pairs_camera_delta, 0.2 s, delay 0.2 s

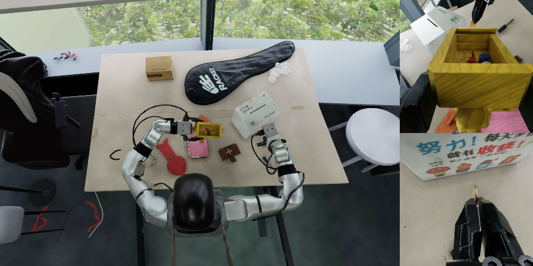R 298 23 1001, -10 -28 96, 94 -35 0, 2. L 7 -13 901, 95 6 32, -6 100 0, 62. Camera 1039, 0 -33 -94

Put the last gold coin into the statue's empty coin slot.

R: position x=-35 y=+5 z=-52 rotation rx=-7.2 ry=+0.1 rz=-17.6 grip=-1 | L: position x=+0 y=+0 z=+0 rotation rx=-0.1 ry=+0.0 rz=+0.0 grip=-41
